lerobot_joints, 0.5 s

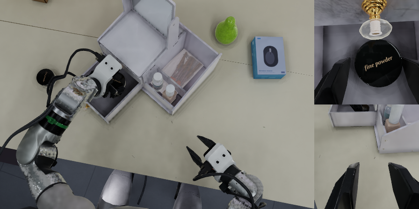R joints -3 -16 -4 -47 -6 56 69, 232 -59 107, 46 78 -43, 86 -51 -1, 35. L joints -44 59 -28 7 -48 62 -19, 352 201 38, 50 -27 -82, -48 -88 0, 61. Camera 141 14 853, 21 6 -98, 28 -96 0
{"right_j1.pos": -3.2, "right_j2.pos": -15.7, "right_j3.pos": -4.0, "right_j4.pos": -47.5, "right_j5.pos": -6.4, "right_j6.pos": 56.4, "right_j7.pos": 69.0, "right_grip.pos": 44, "left_j1.pos": -44.3, "left_j2.pos": 59.1, "left_j3.pos": -27.9, "left_j4.pos": 6.8, "left_j5.pos": -47.8, "left_j6.pos": 62.1, "left_j7.pos": -18.9, "left_grip.pos": 77}

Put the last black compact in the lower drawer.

{"right_j1.pos": -3.2, "right_j2.pos": -15.7, "right_j3.pos": -4.0, "right_j4.pos": -47.5, "right_j5.pos": -6.4, "right_j6.pos": 56.4, "right_j7.pos": 69.0, "right_grip.pos": 45, "left_j1.pos": -39.6, "left_j2.pos": 66.9, "left_j3.pos": -6.7, "left_j4.pos": -2.0, "left_j5.pos": -64.6, "left_j6.pos": 75.7, "left_j7.pos": 1.7, "left_grip.pos": 77}
